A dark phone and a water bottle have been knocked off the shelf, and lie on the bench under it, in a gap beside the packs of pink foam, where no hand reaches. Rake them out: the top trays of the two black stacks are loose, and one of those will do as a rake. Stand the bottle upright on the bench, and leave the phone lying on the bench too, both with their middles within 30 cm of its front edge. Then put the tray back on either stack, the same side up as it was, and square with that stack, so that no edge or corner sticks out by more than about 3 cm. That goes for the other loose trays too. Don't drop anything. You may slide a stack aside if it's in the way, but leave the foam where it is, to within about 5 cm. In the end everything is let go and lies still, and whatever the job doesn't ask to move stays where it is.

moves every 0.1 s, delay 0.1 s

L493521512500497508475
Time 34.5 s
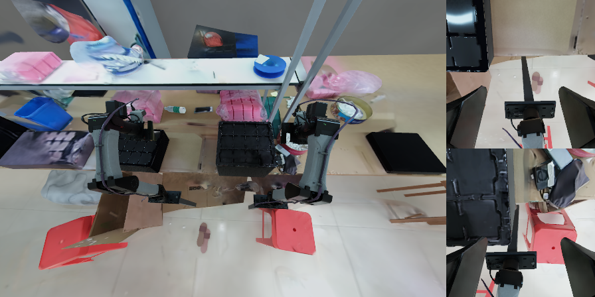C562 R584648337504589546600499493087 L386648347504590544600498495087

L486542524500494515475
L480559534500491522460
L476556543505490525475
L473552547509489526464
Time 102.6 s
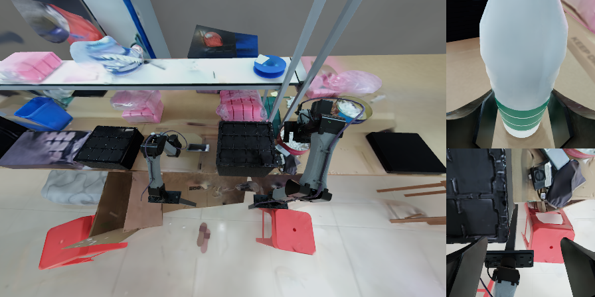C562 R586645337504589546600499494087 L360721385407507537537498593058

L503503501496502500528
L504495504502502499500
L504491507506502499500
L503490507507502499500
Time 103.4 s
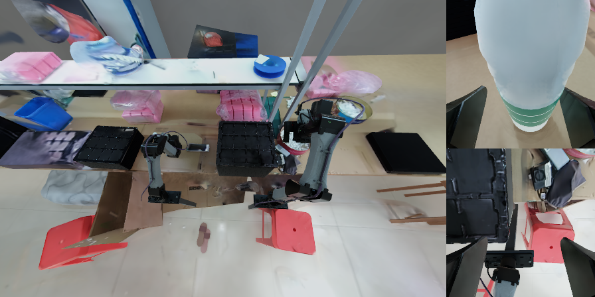C562 R586645337504589546600499494087 L363724382408510539540506592087

L543447484505498500500
L530441482502495501500
L519442479498494502500
L512439480496493504500
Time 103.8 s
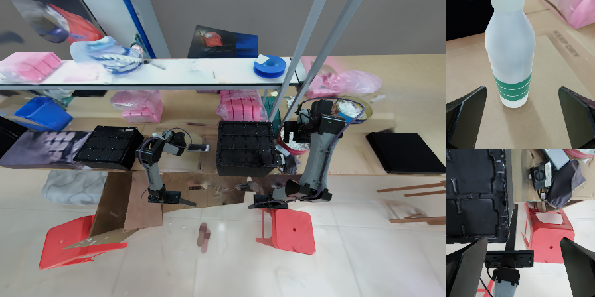C562 R586645337504589546600499494087 L377707381410510543543498590087

L511433482497494504500
L506452484496495505500
L501472484495496505500
L496489485494496506500
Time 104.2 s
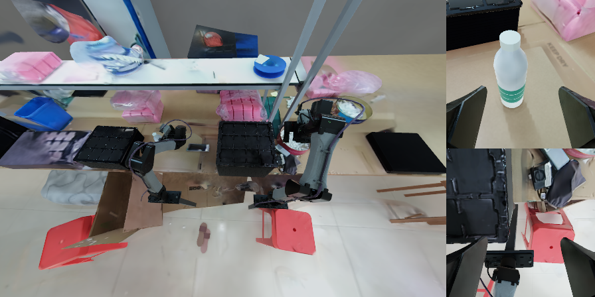C562 R586645337504589546600499494087 L381692380409511541541496591087

L496492489496496505500
L498488493499497505500
L499486496501497504500
L499487497501498504500
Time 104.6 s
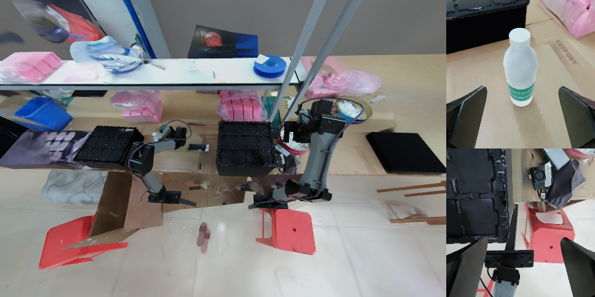C562 R586645337504589546600499494087 L380693377409511539539502592087

L500488499501498502500
L500491499
L500493500
L500498499
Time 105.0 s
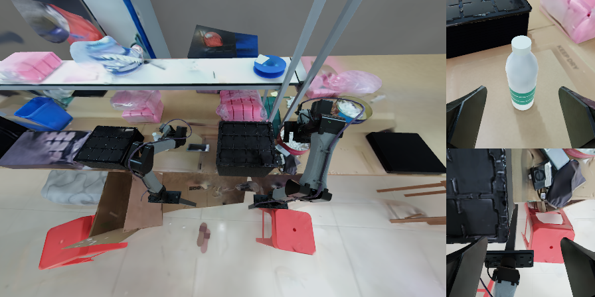C562 R586645337504589546600499494087 L380690377408508537538502593087

hold
hold
hold
L498486497502503494500
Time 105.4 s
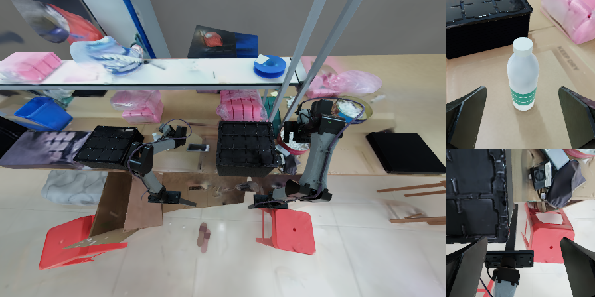C562 R586645337504589546600499494087 L380690377408508537538502593087

L495471493504506489500
L485463491505506483500
L476469490502506481500
L456489492494502480500
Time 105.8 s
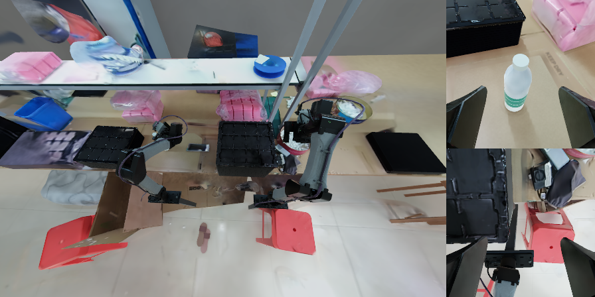C562 R586645337504589546600499494087 L377674374410514542540486590087

L445504495489499478500
L438512500487497476500
L437516501488497474500
L438525504489497472500
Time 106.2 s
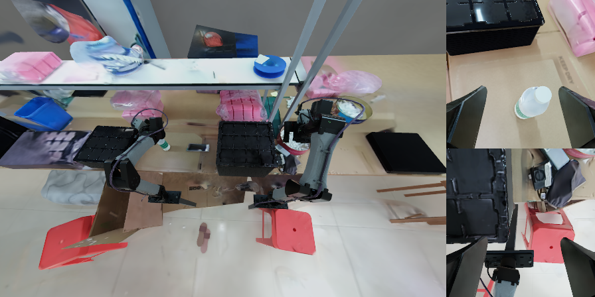C562 R586645337504589546600499494087 L355671371411534531528485595087

L440538507487497471500
L446553511485498470500
L451560511485498470500
L463561509487499472500
